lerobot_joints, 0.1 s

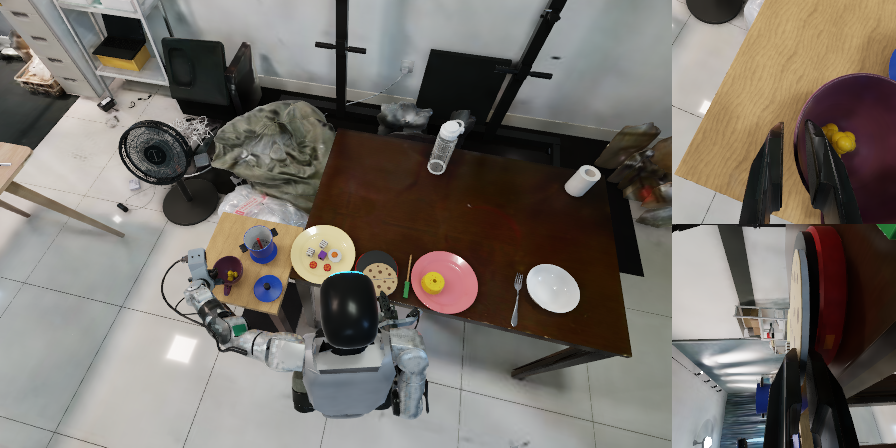R joints 23 -2 4 -5 87 6 28, 215 -137 35, 99 9 -7, -7 0 -100, 5. L joints -37 58 8 58 -24 29 -43, 324 413 63, 73 -2 -68, 7 -99 11, 14. Camera -149 32 1163, 49 -3 -87, -6 -100 0
{"right_j1.pos": 23.4, "right_j2.pos": -2.2, "right_j3.pos": 3.9, "right_j4.pos": -4.9, "right_j5.pos": 87.2, "right_j6.pos": 6.2, "right_j7.pos": 28.3, "right_grip.pos": 6, "left_j1.pos": -36.6, "left_j2.pos": 57.7, "left_j3.pos": 8.2, "left_j4.pos": 58.1, "left_j5.pos": -24.4, "left_j6.pos": 28.9, "left_j7.pos": -43.0, "left_grip.pos": 18}

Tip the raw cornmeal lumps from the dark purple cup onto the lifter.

{"right_j1.pos": 23.4, "right_j2.pos": -2.2, "right_j3.pos": 3.9, "right_j4.pos": -4.9, "right_j5.pos": 87.2, "right_j6.pos": 6.2, "right_j7.pos": 28.2, "right_grip.pos": 0, "left_j1.pos": -37.6, "left_j2.pos": 57.2, "left_j3.pos": 7.2, "left_j4.pos": 59.1, "left_j5.pos": -23.6, "left_j6.pos": 28.2, "left_j7.pos": -43.5, "left_grip.pos": 0}
